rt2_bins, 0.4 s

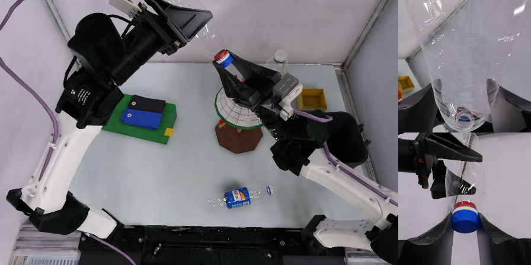R 246 -12 547, 39 63 68, 66 -70 27, 29. L 294 45 612, 74 -64 21, -55 -39 74, 53. Camera -180 27 983, 51 2 -86, 2 -100 -1

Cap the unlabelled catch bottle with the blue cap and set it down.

0 125 130 129 151 160 164 255 128 128 128 128 128 128 220
